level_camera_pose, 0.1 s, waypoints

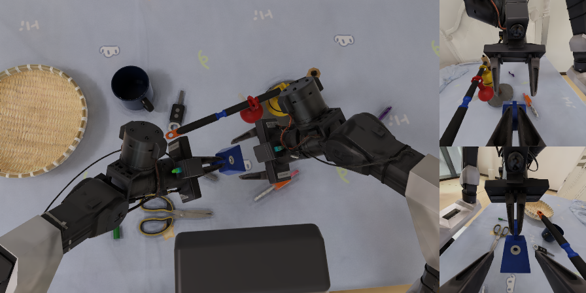R 41 773 162, -74 67 -7, -24 -17 96, 62. L -6 766 152, 79 54 28, 23 16 -96, 5. Camera 1002, 0 97 23, 100 0 0
R510693291426567493476483596062 L499691288579554528523516404005

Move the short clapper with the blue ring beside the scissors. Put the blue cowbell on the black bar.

R508695291426567494477483596062 L499692288579555528523516404000
